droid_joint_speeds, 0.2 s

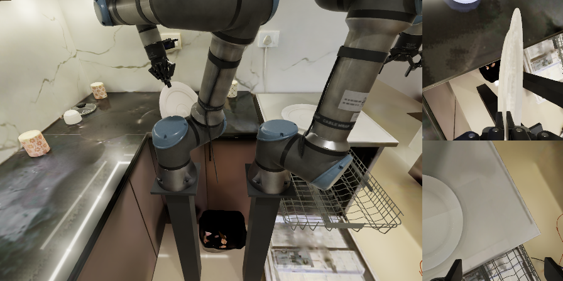R joints -136 -102 -88 -69 94 -21, 344 -699 286, 18 -9 -98, -43 -90 0, 88. L joints -46 -68 -116 -99 84 65, 307 238 262, -9 -24 -97, -34 -91 25, 6. Camera -560 -2 581, 82 6 -58, 5 -100 -3

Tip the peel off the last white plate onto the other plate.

[0.00, 0.00, 0.00, 0.00, 0.00, 0.00, 0.00, -0.20, 0.16, -0.04, 0.05, 0.09, -0.19, 1.00]
